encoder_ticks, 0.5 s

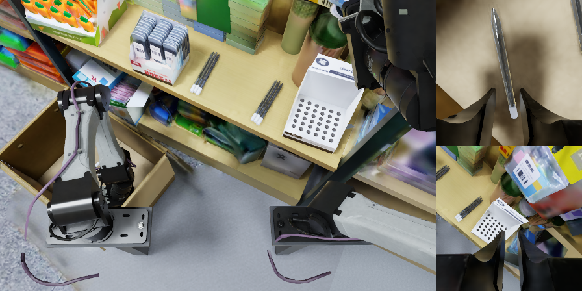R joints 47 45 83 -72 41 1, 177 -204 812, 90 0 -43, 17 -92 36, 15. L joints 12 195 70 28 -22 -99, 155 295 26, -18 35 -92, 94 35 -5, 30. Camera -116 -5 1154, 39 -2 -92, -1 -100 1
2579,2564,2989,1229,2515,2062,15,2181,4265,2847,2369,1794,916,30

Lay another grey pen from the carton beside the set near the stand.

2579,2564,2989,1229,2515,2062,15,2187,4263,2877,2274,1798,791,29
